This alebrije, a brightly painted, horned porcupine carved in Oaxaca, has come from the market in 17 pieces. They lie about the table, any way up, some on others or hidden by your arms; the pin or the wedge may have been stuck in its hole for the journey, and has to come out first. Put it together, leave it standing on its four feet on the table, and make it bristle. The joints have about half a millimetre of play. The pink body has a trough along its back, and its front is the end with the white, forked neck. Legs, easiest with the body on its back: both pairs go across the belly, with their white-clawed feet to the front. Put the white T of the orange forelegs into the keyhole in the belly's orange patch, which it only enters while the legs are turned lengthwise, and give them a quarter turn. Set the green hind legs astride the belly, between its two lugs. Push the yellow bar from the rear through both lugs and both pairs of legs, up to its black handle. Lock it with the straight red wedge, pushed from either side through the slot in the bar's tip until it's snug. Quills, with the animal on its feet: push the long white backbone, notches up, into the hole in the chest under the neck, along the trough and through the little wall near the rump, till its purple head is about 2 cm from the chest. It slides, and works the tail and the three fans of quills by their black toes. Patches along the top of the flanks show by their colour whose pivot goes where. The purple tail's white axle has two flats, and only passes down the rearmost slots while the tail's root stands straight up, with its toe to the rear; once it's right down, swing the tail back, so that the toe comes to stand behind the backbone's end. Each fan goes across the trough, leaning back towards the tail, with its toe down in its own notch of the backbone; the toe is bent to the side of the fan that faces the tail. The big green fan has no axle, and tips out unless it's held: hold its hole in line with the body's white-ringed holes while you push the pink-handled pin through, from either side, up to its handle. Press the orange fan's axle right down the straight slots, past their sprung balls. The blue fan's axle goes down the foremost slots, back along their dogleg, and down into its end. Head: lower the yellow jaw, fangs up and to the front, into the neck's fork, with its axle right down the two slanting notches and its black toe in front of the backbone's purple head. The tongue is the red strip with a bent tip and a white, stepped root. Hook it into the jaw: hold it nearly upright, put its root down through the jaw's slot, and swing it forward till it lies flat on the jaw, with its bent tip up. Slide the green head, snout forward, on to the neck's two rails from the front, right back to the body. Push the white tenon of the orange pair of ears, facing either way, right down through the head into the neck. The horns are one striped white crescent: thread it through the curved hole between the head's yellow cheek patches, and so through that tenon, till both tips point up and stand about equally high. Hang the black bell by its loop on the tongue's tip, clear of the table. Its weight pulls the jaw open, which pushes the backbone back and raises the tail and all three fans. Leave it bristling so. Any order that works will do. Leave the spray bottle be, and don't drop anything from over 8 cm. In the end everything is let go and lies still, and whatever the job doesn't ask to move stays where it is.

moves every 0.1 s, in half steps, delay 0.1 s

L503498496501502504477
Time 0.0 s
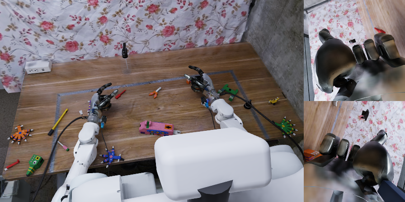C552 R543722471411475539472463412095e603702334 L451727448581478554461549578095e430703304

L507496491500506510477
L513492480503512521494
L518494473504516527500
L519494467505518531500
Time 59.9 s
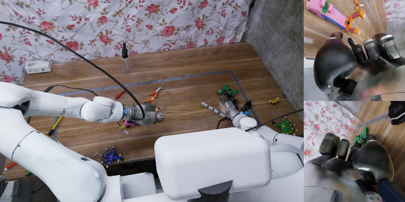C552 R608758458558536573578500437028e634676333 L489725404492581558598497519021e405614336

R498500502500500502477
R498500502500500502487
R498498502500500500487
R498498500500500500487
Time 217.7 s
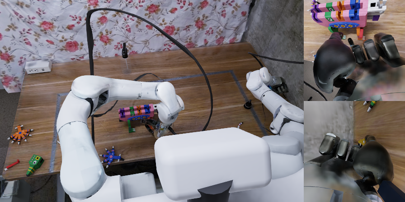C552 R665752451538584462428500430018e615671362 L489736404434541563552585499020e447640366

R500500500502500500486
R500500500500500500486
hold
hold
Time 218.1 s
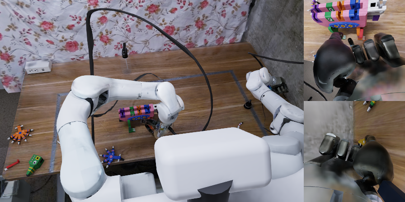C552 R665752451538585462428501431018e615672362 L489736404434541563552585499020e447640366

hold
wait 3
R498492500 L502498500499500496500
R498484500 L504496503495502491500
R486462498503494507490 L506490503491502480500
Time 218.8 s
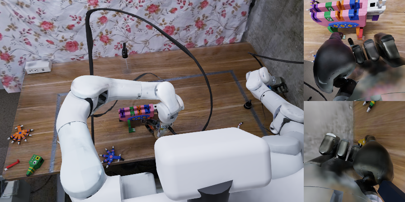C552 R664752450537584462428500431018e616671362 L490736404435543563554584498020e446640365

R474444496504490511490 L508488503486502474500
R458446494506488515490 L504488503486502474500e452482486
R440458493507484517490 L502492500488500476500e457478487
R437464490505484517490 L502488502489500478500
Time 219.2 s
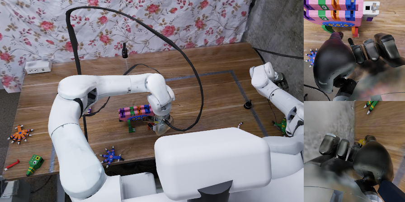C552 R658742450533589467433497426018e626666355 L492734404446559560567573489020e438638363

R439468487506484515490 L501486506491500478500
R435470488506486515490 L503488505489502480500
R433472488505486517490 L502494498489502480500e472482487
R457480493504490511490 L500498498492500487500e481476493
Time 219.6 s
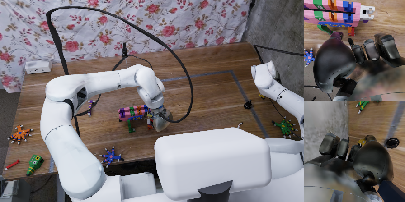C552 R645737447525593473442492419018e633662348 L494732405457571556578561483020e432636361

R461480492505490509490 L495492505494500489500
R445480487504488513490 L501490506492500485500
R433476488506486515490 L503490507493500481500
R457482493505492509490 L500494502494500487500e483484491
